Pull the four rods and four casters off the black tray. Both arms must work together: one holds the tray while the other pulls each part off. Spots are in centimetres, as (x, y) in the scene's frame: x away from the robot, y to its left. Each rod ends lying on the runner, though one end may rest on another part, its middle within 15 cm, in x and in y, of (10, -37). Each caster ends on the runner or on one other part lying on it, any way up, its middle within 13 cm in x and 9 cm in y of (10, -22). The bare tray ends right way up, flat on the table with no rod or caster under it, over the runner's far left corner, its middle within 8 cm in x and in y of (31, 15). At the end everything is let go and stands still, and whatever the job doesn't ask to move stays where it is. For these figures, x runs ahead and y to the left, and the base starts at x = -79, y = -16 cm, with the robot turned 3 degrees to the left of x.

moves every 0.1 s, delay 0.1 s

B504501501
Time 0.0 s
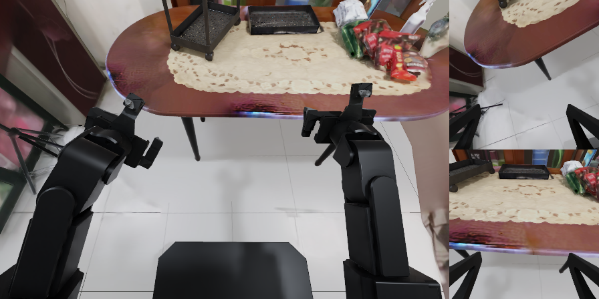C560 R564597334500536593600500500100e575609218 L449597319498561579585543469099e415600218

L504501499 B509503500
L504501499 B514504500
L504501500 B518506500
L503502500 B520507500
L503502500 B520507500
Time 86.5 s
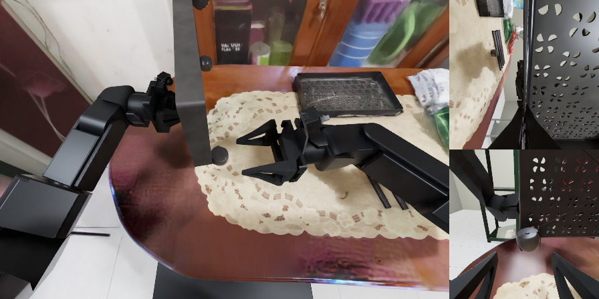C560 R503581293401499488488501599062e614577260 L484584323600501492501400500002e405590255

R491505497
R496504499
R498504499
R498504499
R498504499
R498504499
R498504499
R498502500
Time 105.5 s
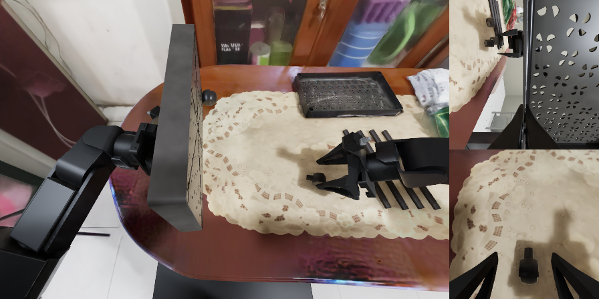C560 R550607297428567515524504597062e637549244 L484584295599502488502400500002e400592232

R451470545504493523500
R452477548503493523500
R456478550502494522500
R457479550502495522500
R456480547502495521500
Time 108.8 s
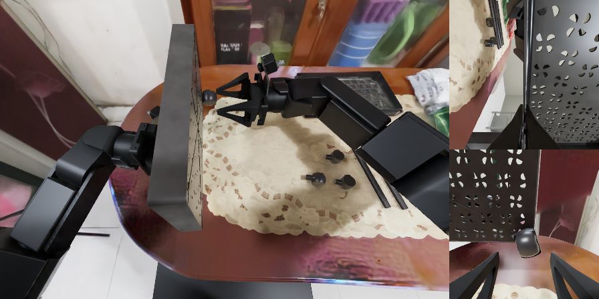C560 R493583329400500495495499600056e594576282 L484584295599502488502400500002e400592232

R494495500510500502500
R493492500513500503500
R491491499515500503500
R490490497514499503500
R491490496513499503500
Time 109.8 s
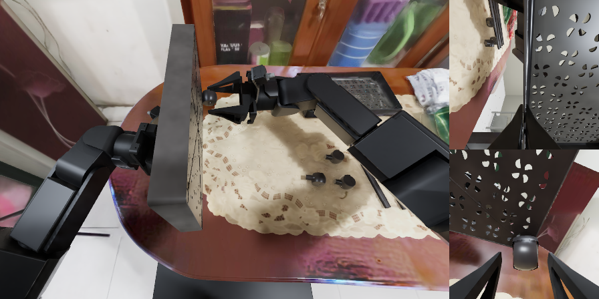C560 R488583331400501495495469595053e591578283 L484584295599502488502400500002e400592232

R497494496501499501460
R497494497501500501461
R498493497501500502476
R500493496500500502476
R502493495499501502476
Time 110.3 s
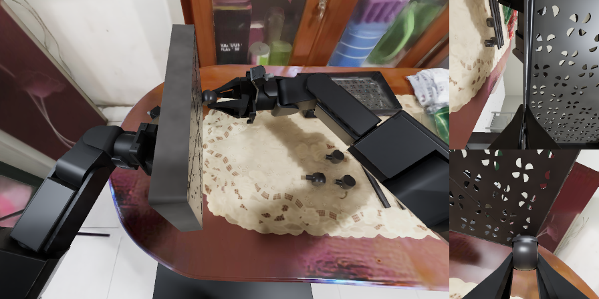C560 R488584331400502496496468595025e591578283 L484584295599502488502400500002e400592232

R505493495495503502490
R508493494492505502490
R511495494489505503490
R513495495487505503490
R514495496484505503490
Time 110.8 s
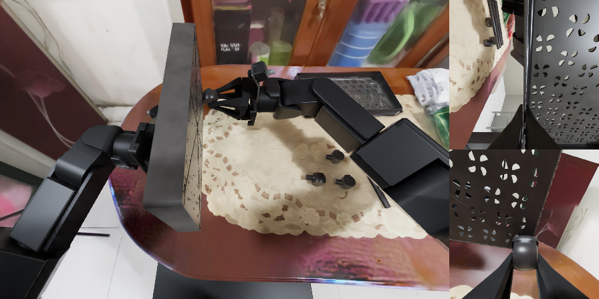C560 R489583330400502502502482598025e592580280 L484584295599501487501400499002e400592232

R515495497483504503490
R514496498483503503490
R513496499482503502490
R512497499482503502490
R513498499482502502490
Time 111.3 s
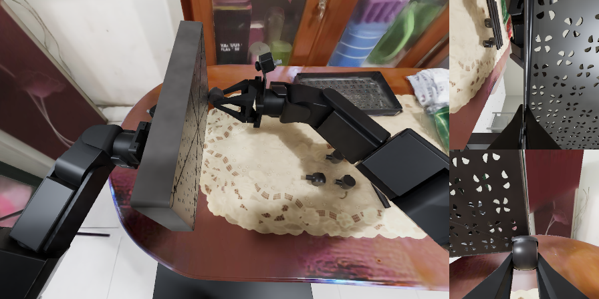C560 R492582329400500506506515599025e595581276 L484583295599501488501400499002e400592232

R513498500483502502490
R513498501484502502490
R509498500491502501490
R507498500
R507497501
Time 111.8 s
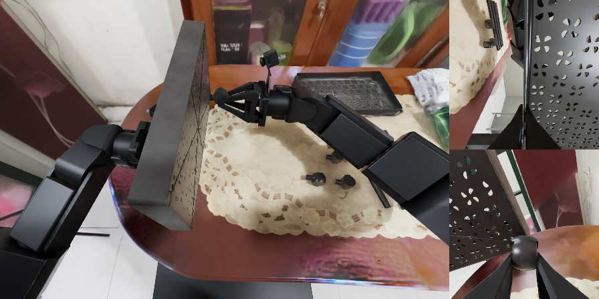C560 R494582329400500507507538592025e598580276 L484583296599501488501400499002e400592232

R507497501
R507497501
R507497501
R507497501
R506498502
R505498502
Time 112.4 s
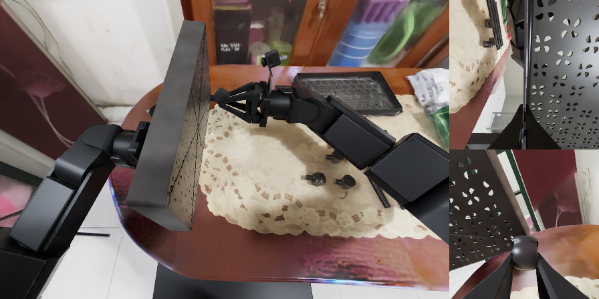C560 R495582329400500508508538592025e599580275 L484583295599501488501400499002e400592232

R503498502
R503498502
R503498502
R503498502
R503498502
R502498502
R502498502
hold
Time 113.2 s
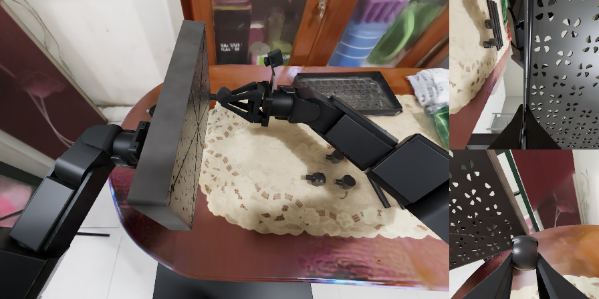C560 R496581330400500510509538592025e599580274 L484583295599501488501400499002e400592232

R496502495
R495503494
R495502495
R500502494
R506503494
R520504493
R529505491500498498490
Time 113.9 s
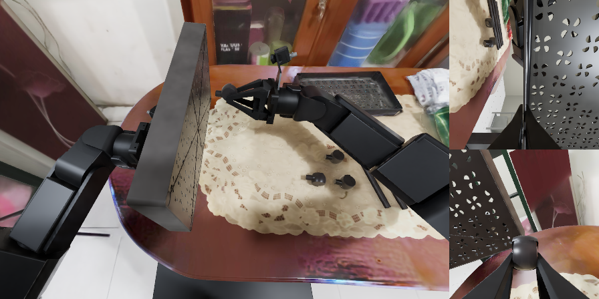C560 R500581331401499511510538592025e602579273 L484584295599501488501400499002e400592232

R522507492499499497490
R520511489500499494490
R521513484501497491490
R525515483502497489490
R529520485503498485490
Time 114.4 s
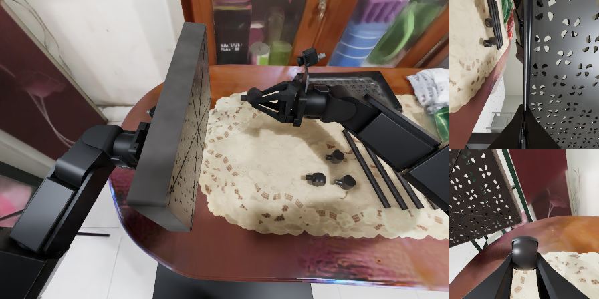C560 R515583329401509512514534593025e612573269 L484584295599501488501400499002e400592232

R525523483503498483490
R514515484502497489490
R514516484502497489490
R519522483503497484490
R514517484501498489490
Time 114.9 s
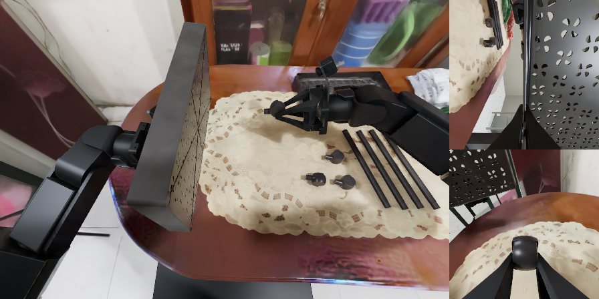C560 R528590326406531513521524595025e621566263 L484584295599501488501400499002e400592232

R518518485501498488490 L498502505501500504499
R519523483502497485490 L496504510501500507499
R513517484501497489490 L496501510501500505499
R518518485501498488490 L493502514502499508499
R520523483502498485490 L491506517501499512499
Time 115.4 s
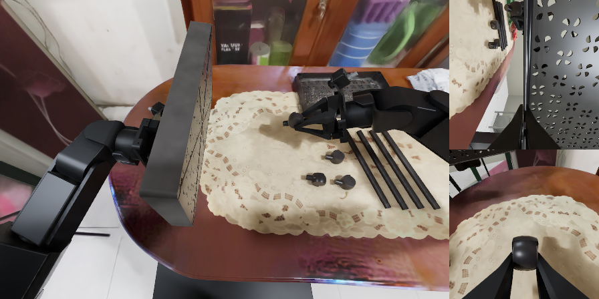C560 R540596323415550516526513596025e628560258 L485585297599507488507400499002e399591235

R514518483500498489490 L492502514501500509499
R515520483500498489490 L491503519502500511499
R517524484502497486490 L489509523501500516499
R513522483500497489490 L489504521502499513499e483476527
R507526487499498494490 L488503523502499514499e482473528
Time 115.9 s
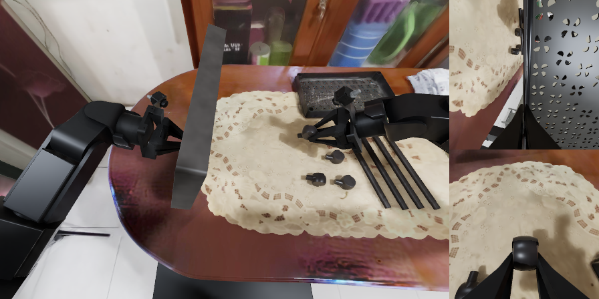C560 R551604320428566520528502596025e632556254 L482588306595527489527404499002e396586245

R501534489499498496490 L486510524501501519499
R499535488497499497490 L486508533503500520499
R497531491496499499490 L485506533502499519499
R493522492496498500490 L485509531501499520499e493467537
R494519492496499499490 L484509532502499520499e494464538
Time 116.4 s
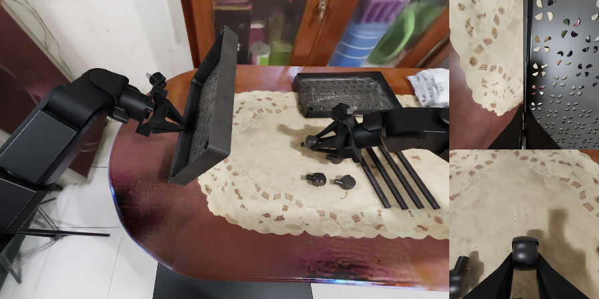C560 R554612319431569522528498596025e632556252 L478593318582556489556417496002e392575261

R495514491497498499530 L482508533502500521499
R495512491497498499530 L483509533501499520499
R495505492497498499526 L486509532501499520499
R495500492497498499506 L488508532501499519499e509466535
R494484491497499501500 L494506530501500517499e512466536
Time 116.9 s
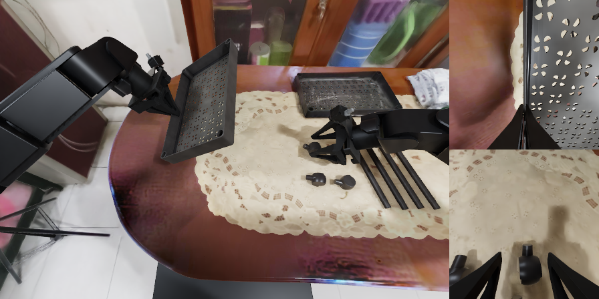C560 R554614318432571521528499596053e632557252 L468599334556582492582443495002e393560277

R495471490 L491505529501500518499
R497474492501497499500 L494504521501500512499
R502477486502499500500 L497504518500500509499
R505480475500502501500 L495505519501500511499e513476521
R511480465499502500500 L494503524501499513499e516470525
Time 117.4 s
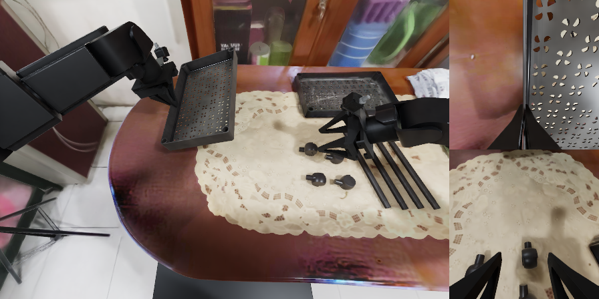C560 R556602316432570523531499595053e636550249 L465602344535594493593465494002e398550290

R503492471 L495498517501500509499
R502495471498500501500 L497500516501500507499
R505494469498503503500 L495504516501500510499
R514494457497503500500 L494504522501499513499e522477521
R509497469 L498499517502499508499e516476517
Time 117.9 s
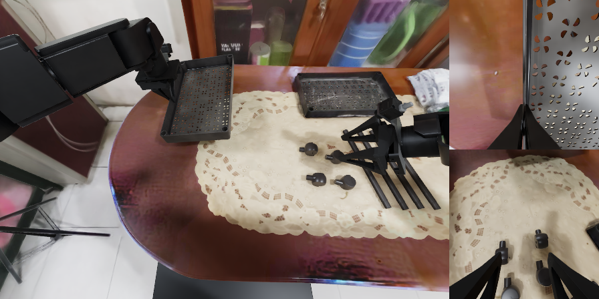C560 R562595305433568529539499592053e642536238 L462605351517598493598483494002e405542298

R504496469497500501500 L497502517502500508499
R505494467498503503500 L495510515500500509499
R514496458497503500500 L494514517501500510499
R510498467496501499500 L497507513501499507499
R504502471496500499500 L499506509501499503499e512492508
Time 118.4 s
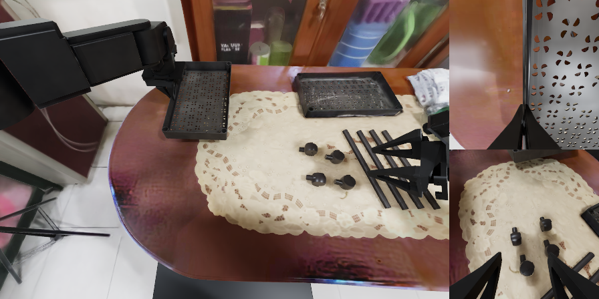C560 R570589293435567536546497589053e645515229 L459610358502600495600498494002e413537304

R501502474497502502500 L500508507e510493506
R505504470495501500500 L498508505
R505504475495500499500 L500507504
R501505479496500500500 L502506502
R500505481496500500500 L503505502500500501499
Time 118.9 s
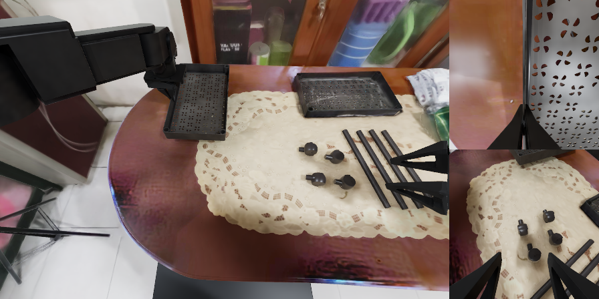C560 R573586287435566539550498587053e643501229 L458614360500600496600500495002e416536306

R500507483495499500500 L503504501
R500506485496500501500 L503505501
R501506485497501501500 L502507501
R502506482496500499500 L501509500e505499502
R500505482496500500500 L502509500e505498503
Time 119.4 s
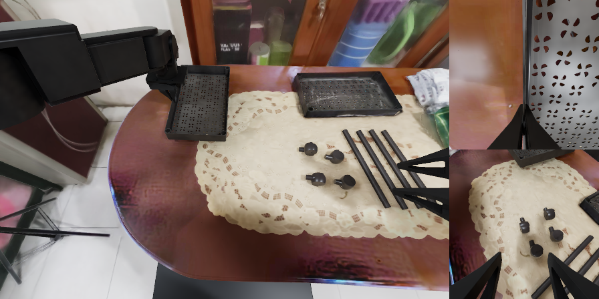C560 R574585284436566540551498586053e642496229 L459616360499600496600501495002e418537306

R498505485496499501500 L502504500
R498507487496499500500 L502499503
R498507490497499500500 L502498502
R498507489496499500500 L502498502
R497507489496499500500 L502498502
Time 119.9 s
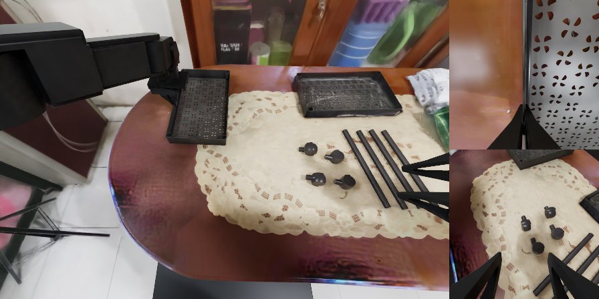C560 R575585283436566540551498586053e641494229 L459619359499600495600501495002e419537306

R498507490496500500500 L502498502
R497506490496500501500 L502498502
R497506490496499501500 L502498502
R498507490497499501500 L501498502
R498506491497500501500 L501499502
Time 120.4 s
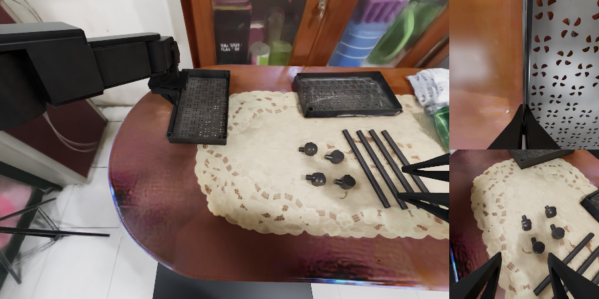C560 R575585282436566540551498586053e641494229 L459619360499600495600501495002e419537307

R499507490496500500500 L500499501
R499507490496500500500
R498507491496500500500
R498507491496500500500
R497506491497499501500
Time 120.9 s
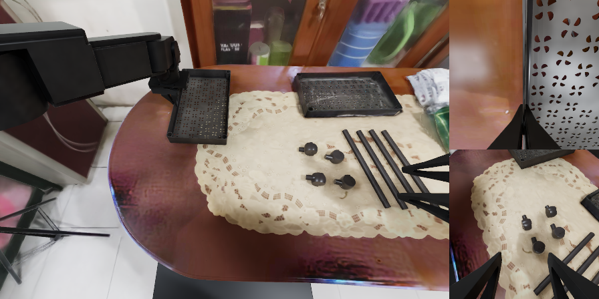C560 R575585282436566539551498586053e641494229 L459619360499600495600501495002e419537307

R497506491497499501500
R498506491497500501500
R498506491497500501500
R498507490496500500500
R498507491496499500500
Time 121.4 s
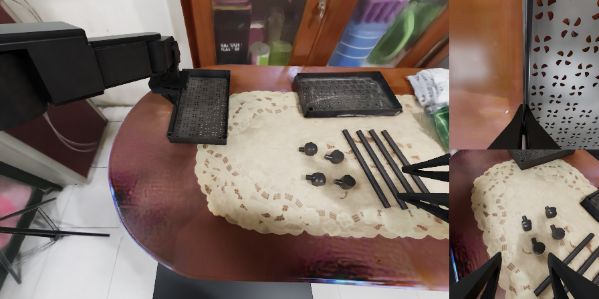C560 R575585282436566540551498586053e641494229 L459619360499600495600501495002e419537307

R497506491497499501500
R498506492
R498506492497500500500
R499507491496500500500
R497506491496500501500
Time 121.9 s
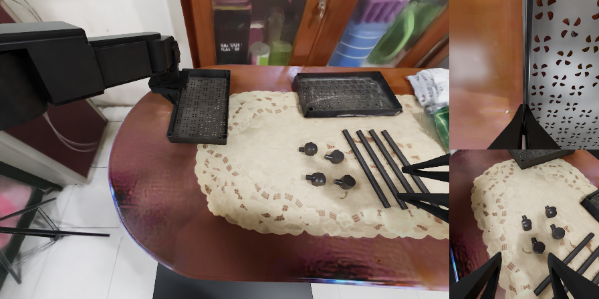C560 R575585282436566540551498586053e641494229 L459619360499600495600501495002e419537307

R498506492497500500500
R497506491497499501500
R497506491497499501500 L499499500500500500529
R498506491497500501500 L499498500500500500529
R498506492497500500500 L499493500500500500522
R498507491496499500500 L500490499
R497506491496499501500 L501476498
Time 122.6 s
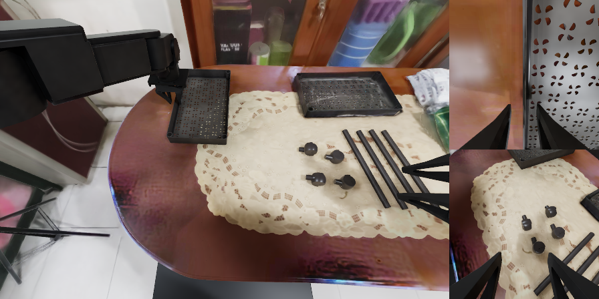C560 R575585282436566540551498586053e641494229 L459617361499600496600501495029e419535307

R498505492497500501500 L501466496
R498506493 L492456487
R498506492 L484455475
R498506492497500500500 L482463468
R498506492497500501500 L486471469e470472484
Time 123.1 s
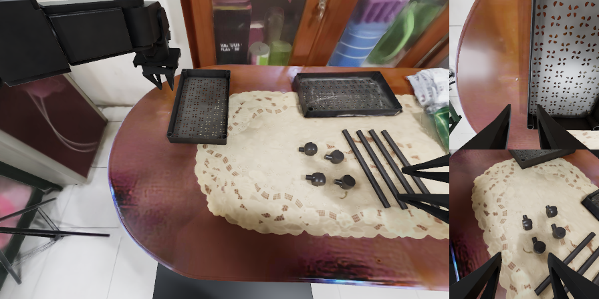C560 R575585282436566539551498586053e641494229 L456598356498600497600502496029e411525304

R497505491497499501500 L493483475e482477489
R498506491497499501500 L493488485
R498506492497500500500 L496497490
R498507492496500500500 L497502492
R497506491497499501500 L498502495
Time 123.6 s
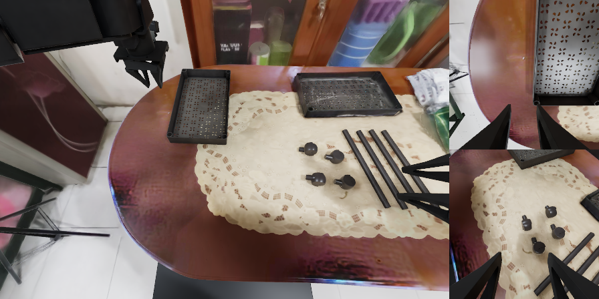C560 R575585282436566540551498586053e641494229 L453590349499600497600501494029e404517300

R497505492 L498502495
R498506492497500500500 L498502496
R498506491496500500500 L498502496
R497506491497499501500 L497502496
R497505492497499501500 L497502496
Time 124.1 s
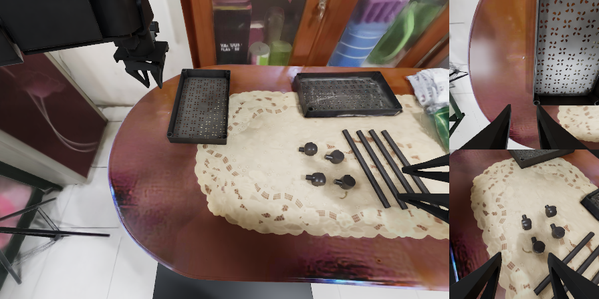C560 R575585282436566540551498586053e641494229 L453590349499600497600501494029e404517300

R498506492497500500500 L497502496
R498506492497500500500 L497502496
R497505492497499501500 L497502496
R497505491497499501500 L498502497
R498505492497500501500 L499502498
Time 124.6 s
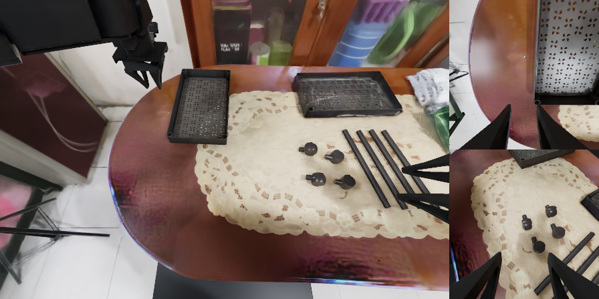C560 R575585282436566539551498586053e641494229 L453591349499600496600501494029e403517300

R498506492497500501500 L500502498
R498506492497500500500 L500502498
R498506492497500500500 L500501498
R497505491497499501500 L500501498
R497505491497499501500 L500502498
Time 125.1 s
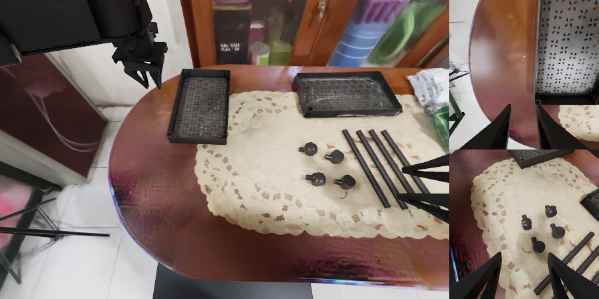C560 R575585282436566540551498586053e641494229 L453591348499600496600501494029e403517300

R498506492497500501500 L500501498
R498506492497500500500 L500502498
R498506492497499500500 L499502499
R497505492497499501500 L500501499
R497505492497500501500 L499501499
R498505493 L499502499
R497505492497499501500 L499502499
R498505492 L499501499
R498505493 L499502498
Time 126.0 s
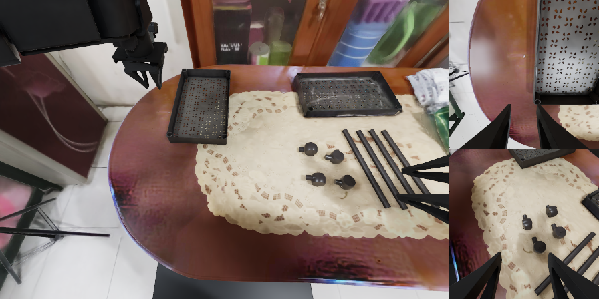C560 R575585282436566539551498586053e641494229 L453591348499600496600501494029e403517300

R499506494 L499502499
R499506494 L499502499
R499505494 L499501499
R499505494 L499501499
R499505494 L499502499
R499506494 L499502499
R499506494 L499501499
R499505495 L499501499
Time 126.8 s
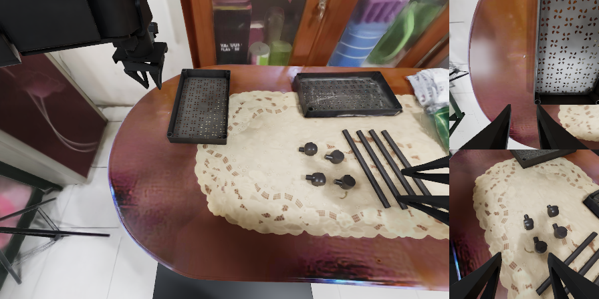C560 R575585281436566539551499586053e641494229 L453591348499600496600501494029e403517300

done
